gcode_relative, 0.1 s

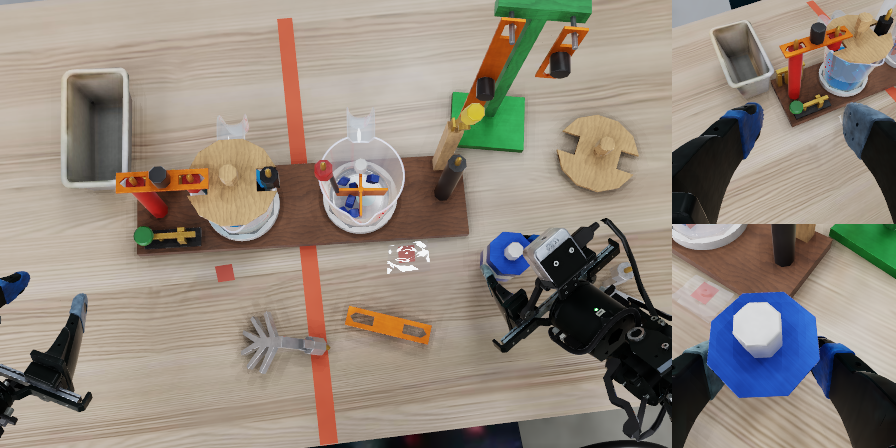R 256 -223 56, 70 42 -57, 51 -86 0, 44. L 262 225 194, 80 -44 -41, -49 -87 -1, 49. Camera 132 -15 817, 24 -4 -97, -15 -99 0

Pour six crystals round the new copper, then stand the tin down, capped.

T1 G91 G1 X1.0 Y-2.0 Z-7.2 A0.0 B-0.1 C-0.8 S0.0
T2 G91 G1 X-0.2 Y2.3 Z-0.5 A0.2 B-0.1 C0.2 S50.2
